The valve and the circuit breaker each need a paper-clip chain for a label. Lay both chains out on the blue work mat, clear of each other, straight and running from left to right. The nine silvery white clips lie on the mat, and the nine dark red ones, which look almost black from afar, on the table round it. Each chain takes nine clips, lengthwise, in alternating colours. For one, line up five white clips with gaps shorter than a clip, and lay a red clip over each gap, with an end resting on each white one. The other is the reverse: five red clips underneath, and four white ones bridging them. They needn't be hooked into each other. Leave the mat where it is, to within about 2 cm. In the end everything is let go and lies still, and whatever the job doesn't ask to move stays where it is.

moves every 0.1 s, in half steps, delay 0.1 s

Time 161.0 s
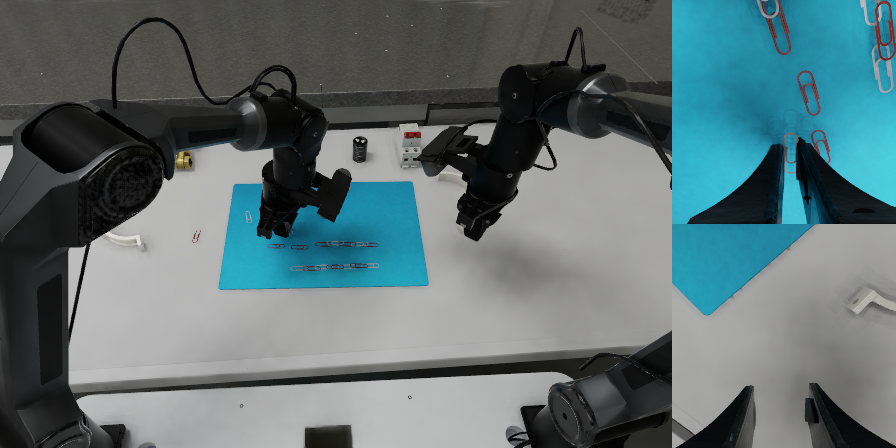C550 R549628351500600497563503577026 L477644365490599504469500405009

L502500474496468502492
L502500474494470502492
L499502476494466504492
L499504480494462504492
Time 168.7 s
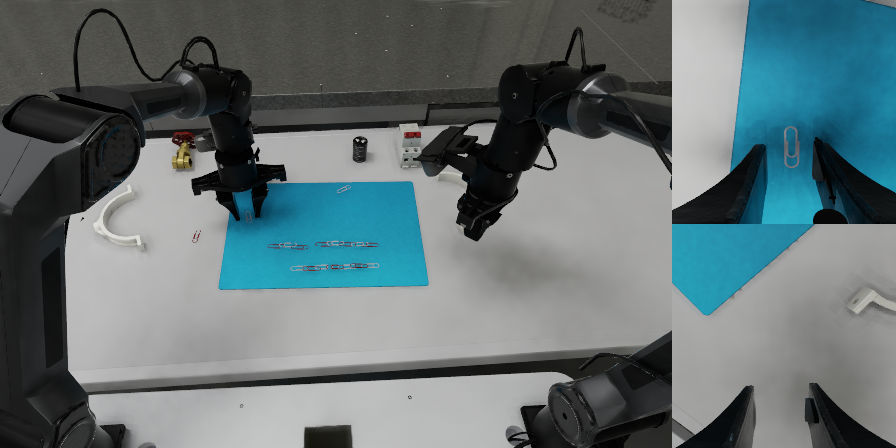C550 R549628351500600497563503577026 L461647376500600499598500522027

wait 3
L502512498
L502524496
L502528496
L500530494
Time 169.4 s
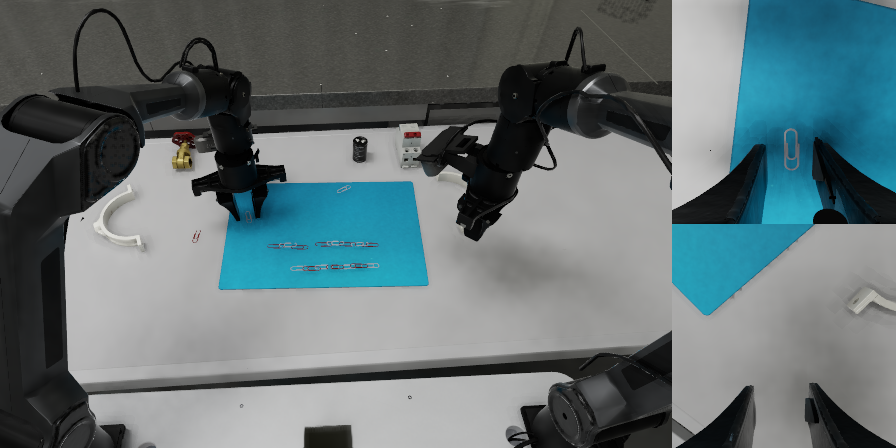C550 R549628351500600497563503577026 L461647376501600500598499522027

L500524496
L498520494
L500514494
L500514492
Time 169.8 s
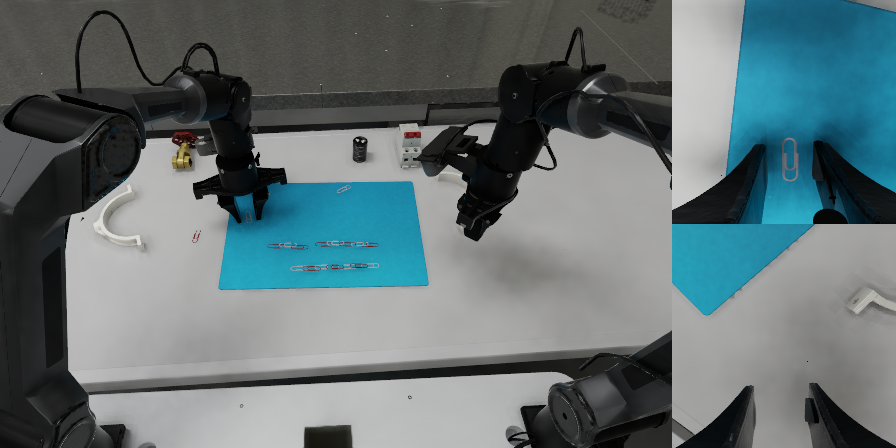C550 R549628351500600497563503577026 L461649377501600501597499522027

L498514492496500502492
L498514494496500502492
L498514494496500502486
L498512494496500502488
L498512494498500502490
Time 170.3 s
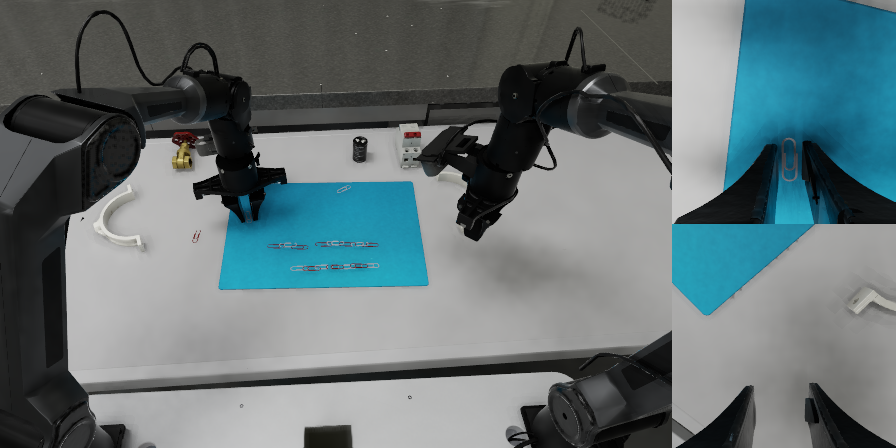C550 R549628351500600497563503577026 L461649377502600501597498523012

L496512494498500504493
L494512496498500504494
L494510494496500502495
L496510494496500502495
L496484494
L496458496
L515452485498516502492
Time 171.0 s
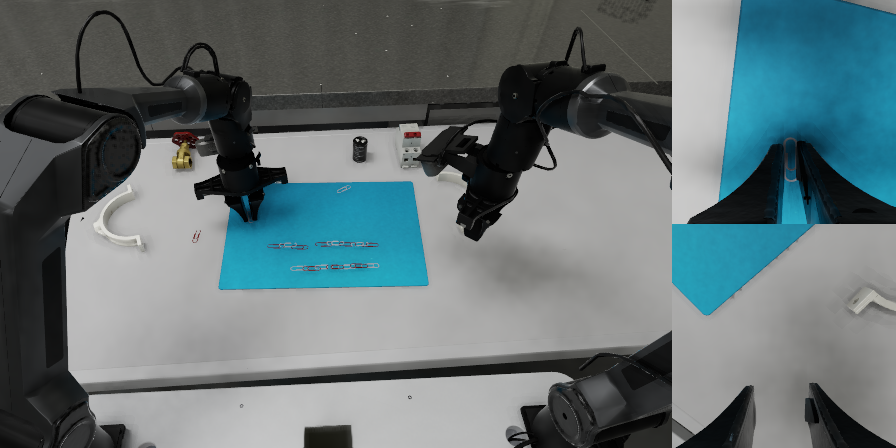C550 R549628351500600497563503577026 L461649377502600501597498523009

L534448476500532502492
L551446479504546500492
L559444480508552498492
L557448481508552498492
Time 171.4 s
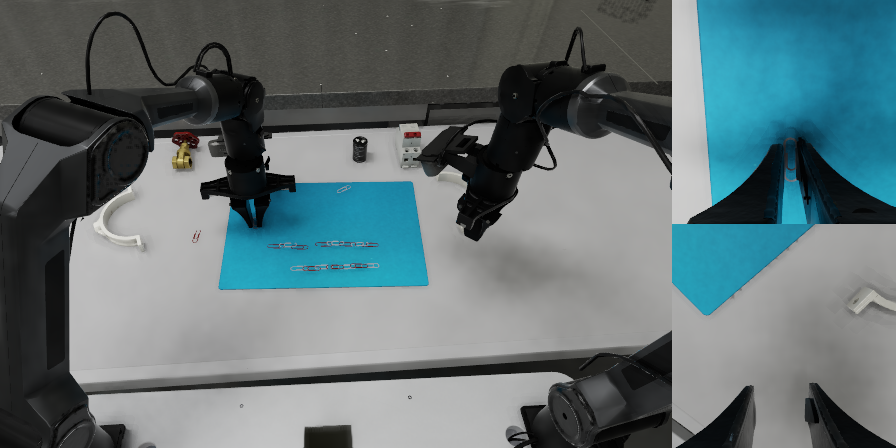C550 R549628351500600497563503577026 L466647372500600496600501508009

L555450483508552496492
L551454485508550496492
L549456487508552496492
L549458487508552496492
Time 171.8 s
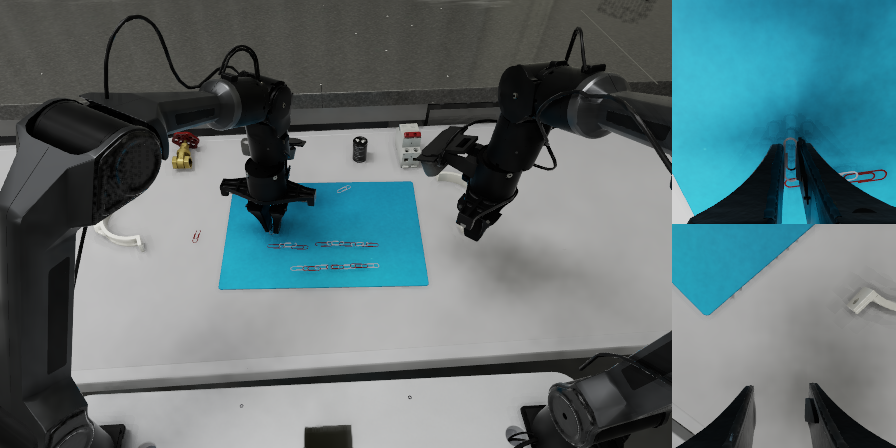C550 R549628351500600497563503577026 L474646367499600496598500481009

L547460489508552496492
L543462491508552496492
L539464492506552496492
L534466494506552496492
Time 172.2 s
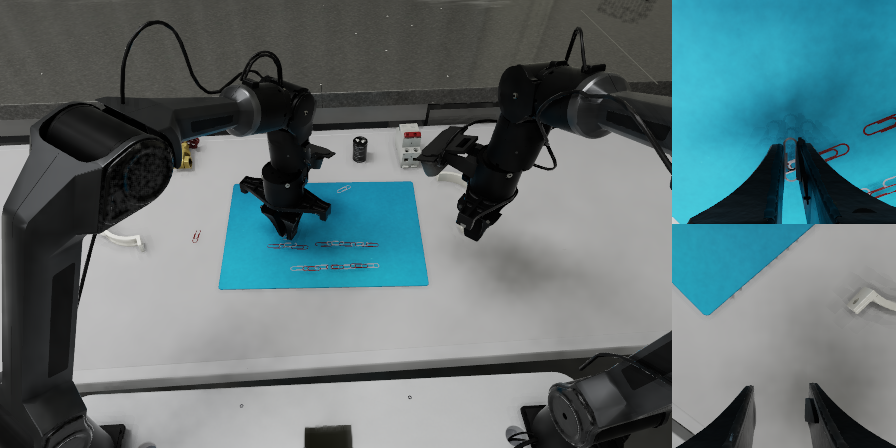C550 R549628351500600497563503577026 L480645364499600496589500455008

L534470494506552496492
L532474496506552496492
L530476496506552496492
L528476498506550496492
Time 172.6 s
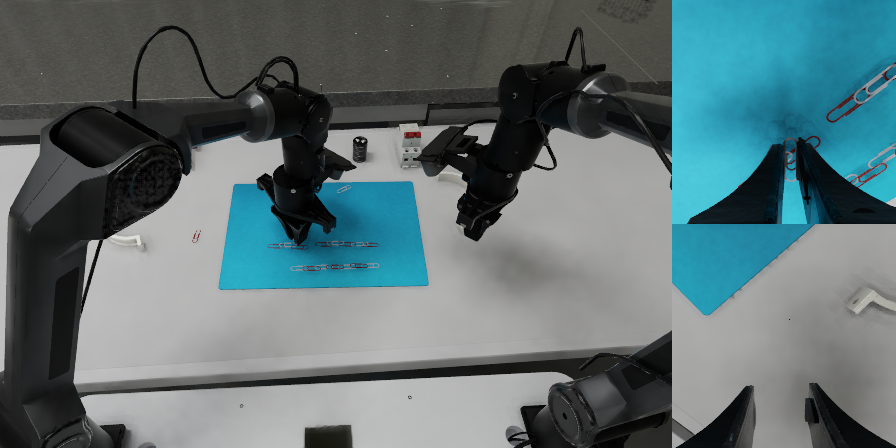C550 R549628351500600497563503577026 L484645362498600496573499432008

L526476500506550496492
L524478501506552496492
L522478503506552496492
L518480505506552494492
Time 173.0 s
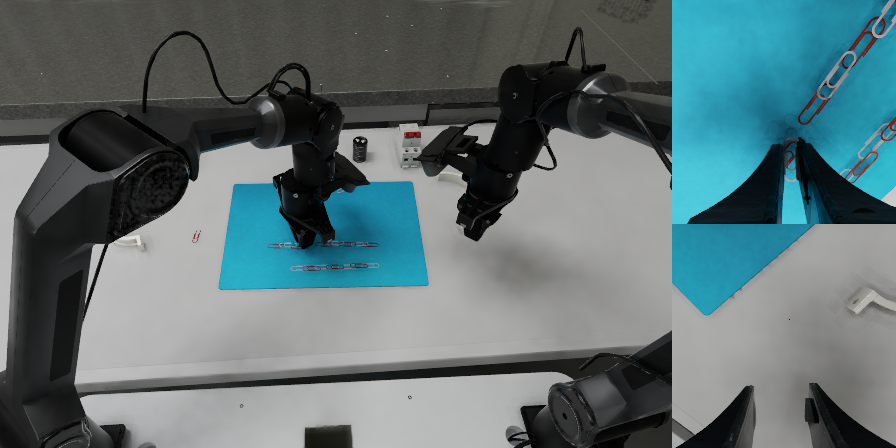C550 R549628351500600497563503577026 L486646360498600496552498415008

L516480505506552494492
L514480507506552494492
L514478507506552494492
L514476507508552495492
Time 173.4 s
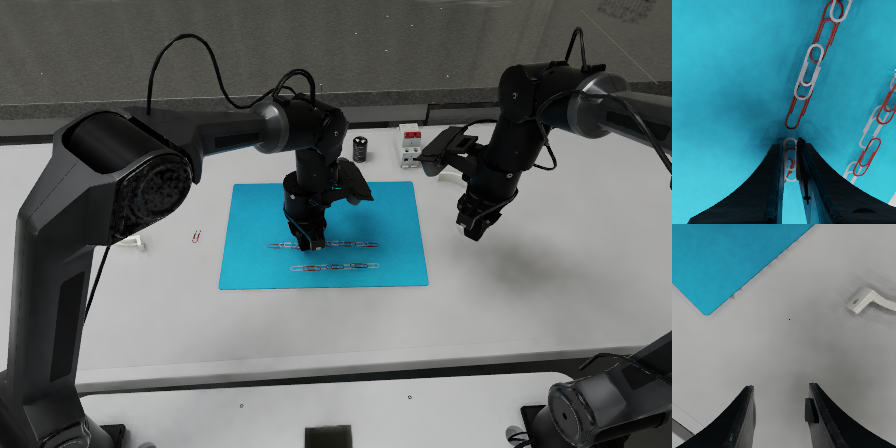C550 R549628351500600497563503577026 L487647360497600496527497404008

L514474507508552495492
L513470509508536495492
L513468509508522493492
L513468509506510492492
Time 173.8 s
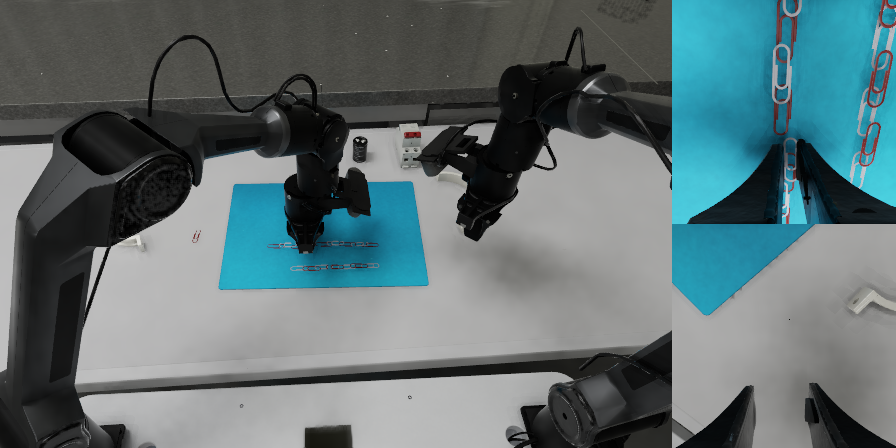C550 R549628351500600497563503577026 L487649360496600496504496400008

L513468509506506494492
L513468509506504494492
L511468509508502495492
L511470509506502494492
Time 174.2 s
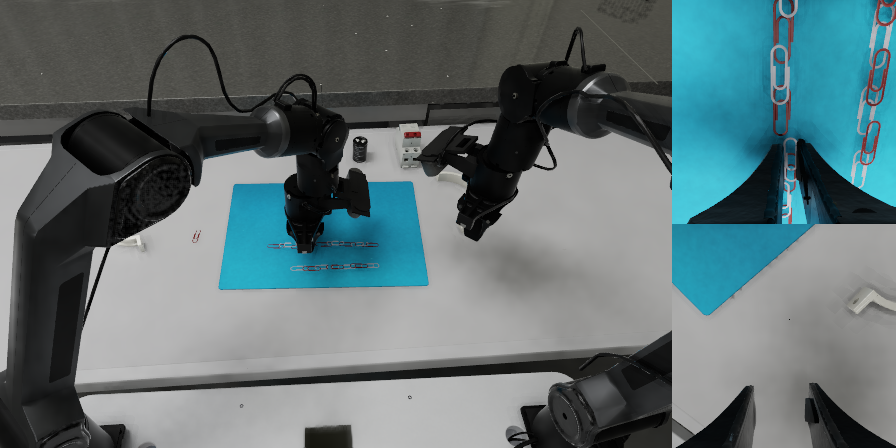C550 R549628351500600497563503577026 L487648360497600496502496400008

L510476507504502496492
L506486504
L502494500
hold
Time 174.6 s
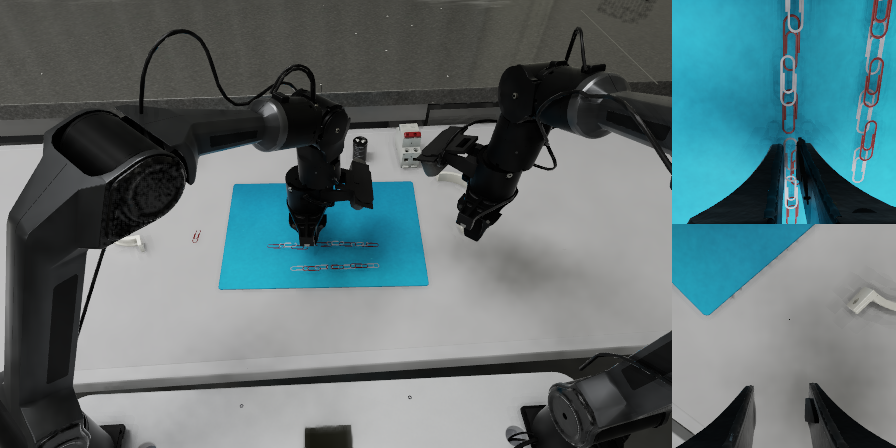C550 R549628351500600497563503577026 L488645361499600499501499400008

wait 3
L500506500
L502512500
L502518500
L504524500
L504526500
L502524500
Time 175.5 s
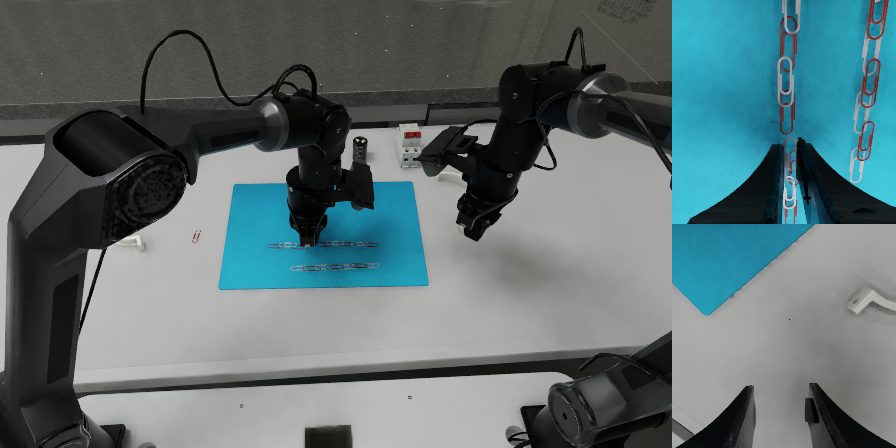C550 R549628351500600497563503577026 L489645361499600498501498400008

L500520498
L498518498
L498516498
L498516498
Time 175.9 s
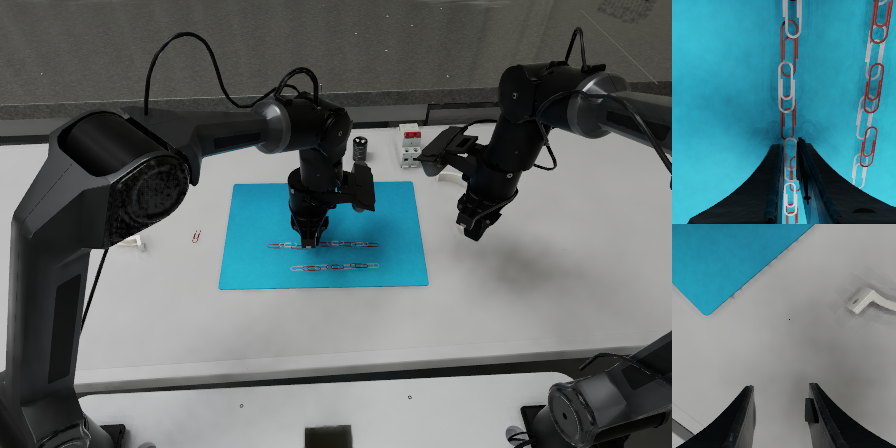C550 R549628351500600497563503577026 L489646361499600499501499400008

L498514500
L498508500
L498504500
hold
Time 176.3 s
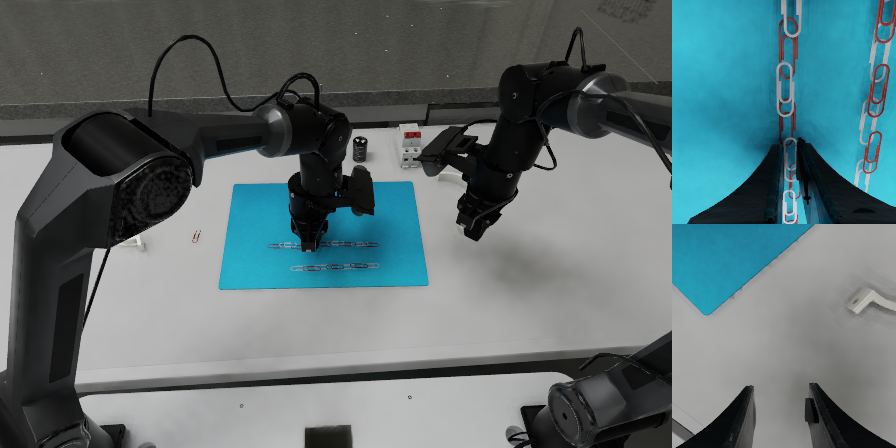C550 R549628351500600497563503577026 L489648361499600498501498400008

hold
hold
L500500500500500498514
L500500500500500498508
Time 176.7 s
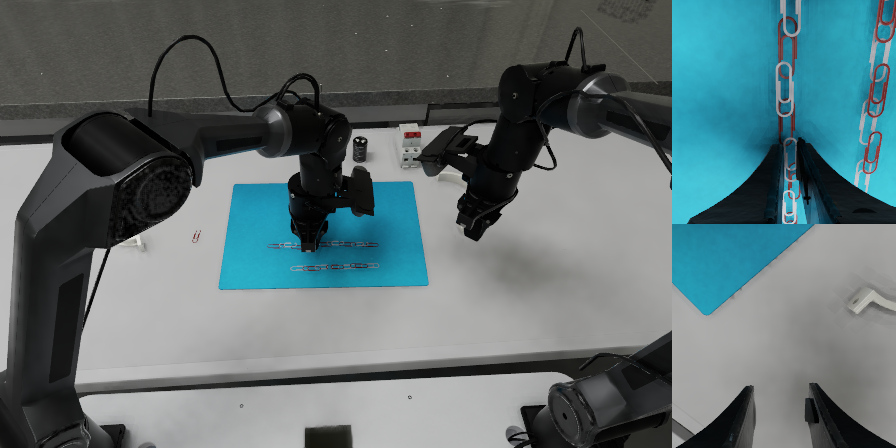C550 R549628351500600497563503577026 L489648361498600498501498400010

hold
hold
hold
hold
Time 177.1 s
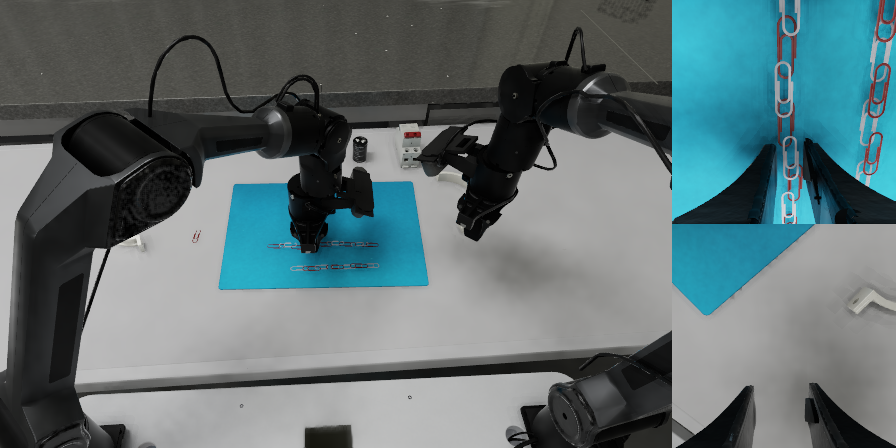C550 R549628351500600497563503577026 L489648360499600498501498400016

hold
L500480500
L500466500
L512460527504492494511
L523458555507484490511
L530460574509478487506
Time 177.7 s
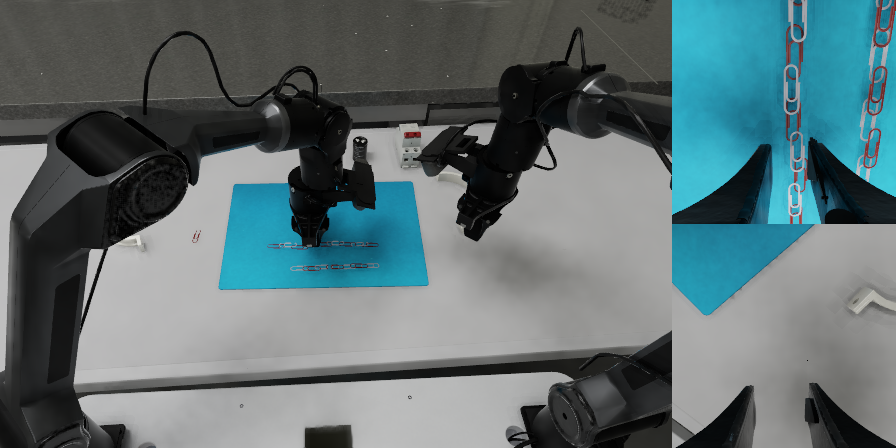C550 R549628351500600497563503577026 L490644363501600501501501400024

L521478553505480490500
L521488553505478488500
L526490562505476486500
L528490562507476484500
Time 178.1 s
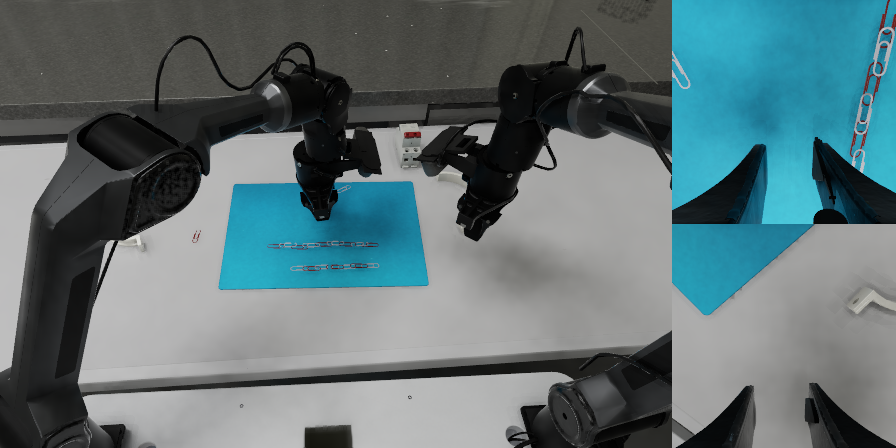C550 R549628351500600497563503577026 L494641374507600506512505401027

L528492560505474482500
L525492558505472482500
L523492550503476484500
L522492541503476484500
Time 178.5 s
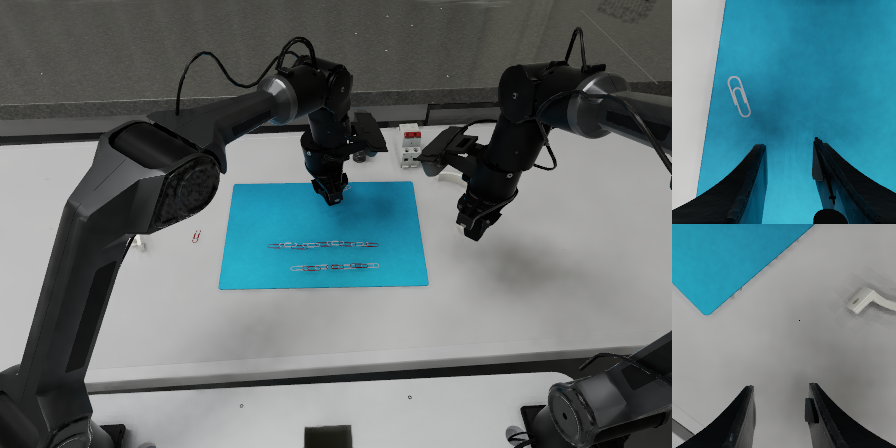C550 R549628351500600497563503577026 L497642383513599510526506404027

L522492535501478484500
L520490531501478484500
L516488527503482486500
L515488521503482486500
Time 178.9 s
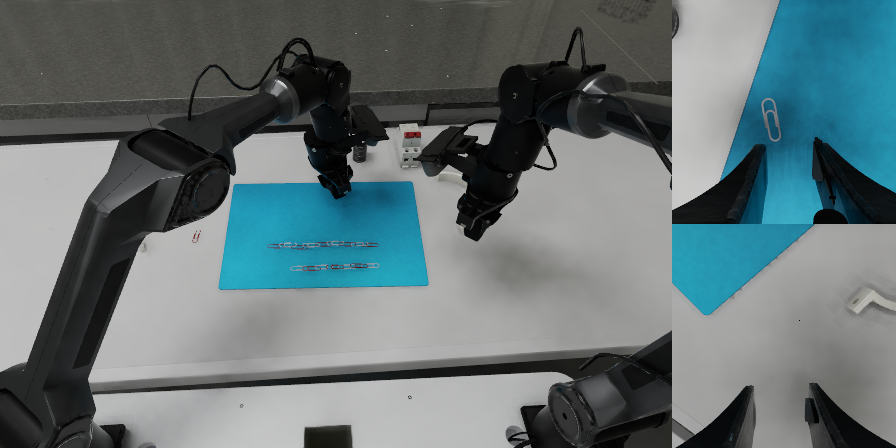C550 R549628351500600497563503577026 L499644389517598511537504407027

L517488521503480484500
L519488523505478480500
L519484523507480480500
L517486521507488484500
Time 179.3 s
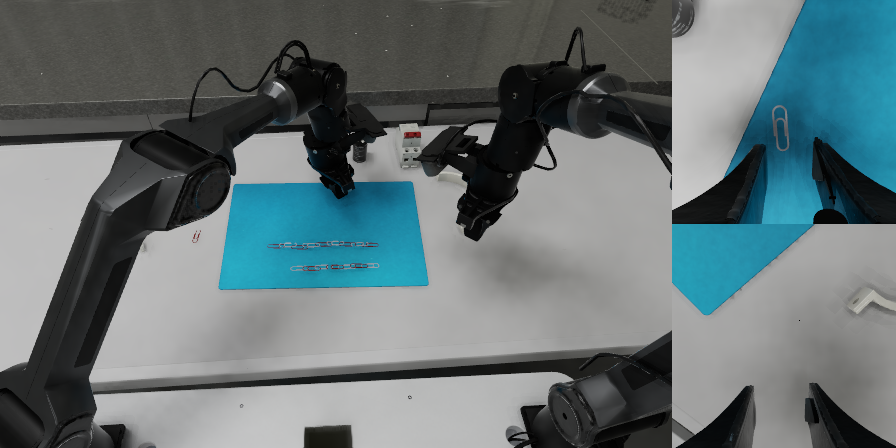C550 R549628351500600497563503577026 L500646390520597512546502411027

L515486515507492490500
L513482513506496492500
L513482511506496492500
L513482513506496492500
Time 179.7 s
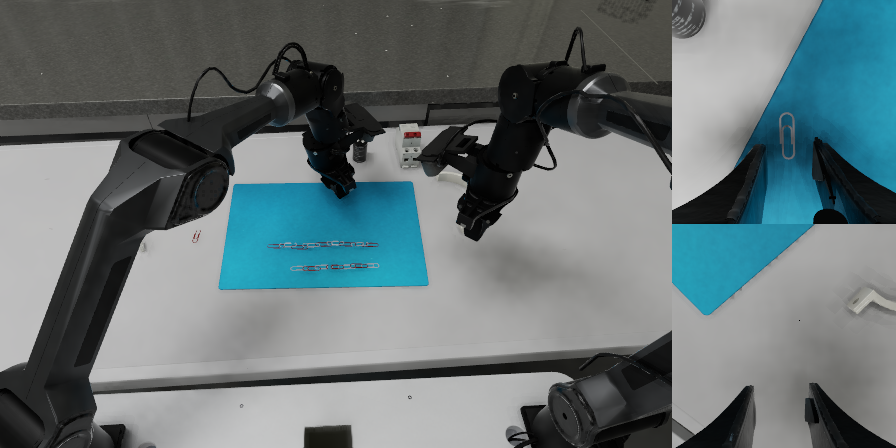C550 R549628351500600497563503577026 L500647391521597513549501413027

L513482511506498492500
L511482511504498492500
L511482511506498492500
L509484509504498494500
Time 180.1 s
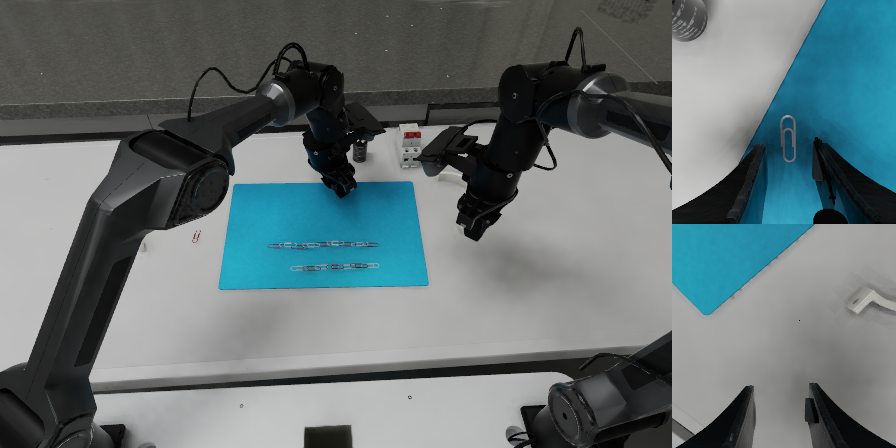C550 R549628351500600497563503577026 L501647392522597514549501413027

L508484506504498496500
L506486504
L504488504
L502490504
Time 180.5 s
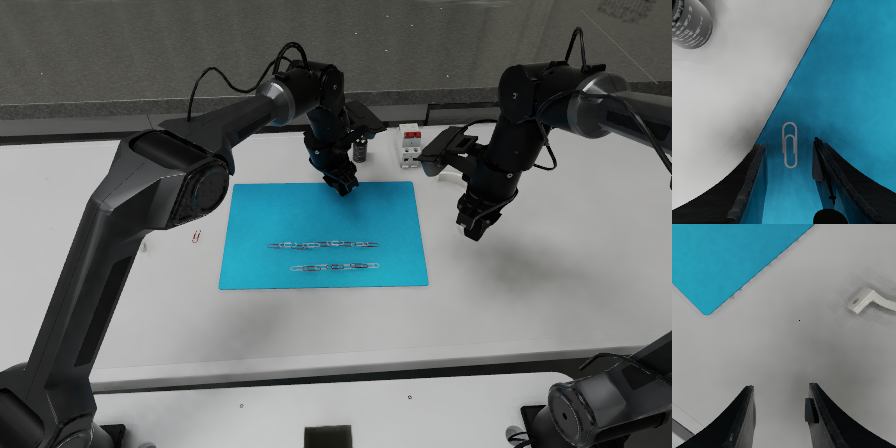C550 R549628351500600497563503577026 L501646392523596515550501413027

L502494502
L502496500
hold
hold
